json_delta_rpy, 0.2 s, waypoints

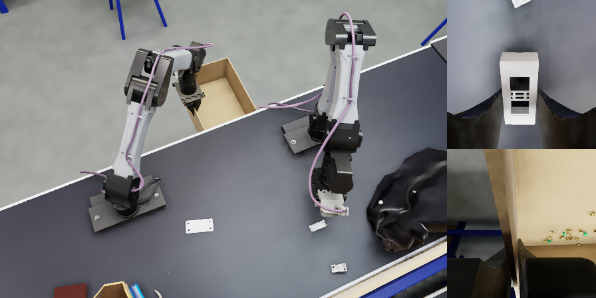R -290 -4 -81, 2 -2 -100, 0 100 -2, 5. L 175 224 19, 32 -15 -94, -43 -90 0, 36. Camera 452 -204 1118, -42 18 -89, 39 92 0

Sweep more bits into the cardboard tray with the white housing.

{"right": {"position": {"x": -9.3, "y": -2.3, "z": 0.4}, "rotation": {"roll": -0.3, "pitch": -0.6, "yaw": 0.0}, "grip": 0.00}, "left": {"position": {"x": 0.1, "y": -0.1, "z": 0.1}, "rotation": {"roll": -0.1, "pitch": -0.2, "yaw": 0.0}, "grip": 0.69}}
